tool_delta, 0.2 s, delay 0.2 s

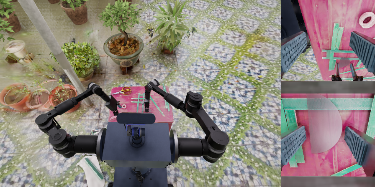R 32 1301 671, -1 100 1, 9 -1 100, 62. L -209 1204 597, 33 94 -1, 2 0 100, 68. Camera 1317, -2 84 55, 100 2 0

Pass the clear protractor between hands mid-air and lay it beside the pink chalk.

R499500505500500500501 L500500500500500500502
